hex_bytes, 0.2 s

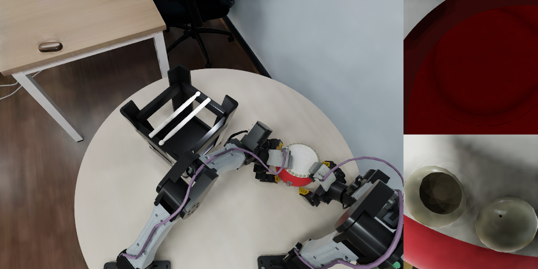R 353 856 314, -44 63 64, 66 -26 71, 94. L 251 861 371, 76 65 -1, -21 24 -95, 94. Camera 889, -2 87 50, 100 2 0

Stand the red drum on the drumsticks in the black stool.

7FA7FF7FF80080080000C7E97F47FC8077F17FC008
